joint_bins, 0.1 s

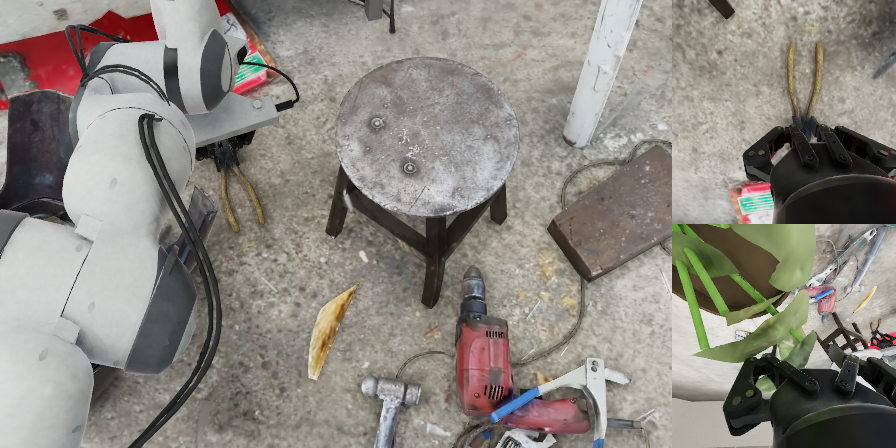R joints -4 -63 -8 -161 -2 126 -9, 346 -355 396, 47 3 -88, -1 100 3, 88. L joints -14 58 22 -71 -28 116 -21, 705 300 14, -16 -10 -98, -56 83 0, 28. Camera 124 -22 1102, 42 10 -90, 23 -97 0

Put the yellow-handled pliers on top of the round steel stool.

128 128 128 128 128 128 128 255 128 125 129 129 129 124 127 0
